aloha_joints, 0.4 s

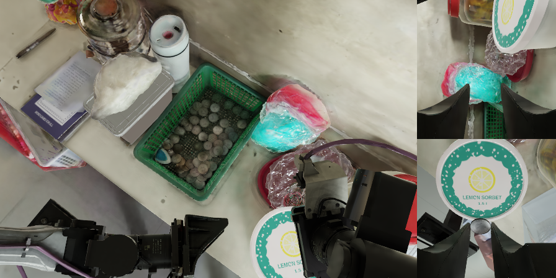R joints 16 86 87 -78 -7 -28, 257 -149 213, 17 18 -97, 71 -70 -1, 24. L joints -59 55 6 39 -6 76, 201 -9 154, 59 -79 -17, -28 -1 -96, 37. Camera 169 -12 795, 24 18 -95, 57 -82 -1
[-1.034, 0.952, 0.105, 0.672, -0.108, 1.318, 0.42, 0.287, 1.504, 1.523, -1.370, -0.130, -0.492, 0.28]

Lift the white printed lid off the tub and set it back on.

[-0.991, 1.336, 0.054, 1.067, 0.084, 1.515, 0.41, 0.285, 1.504, 1.523, -1.370, -0.131, -0.493, 0.25]
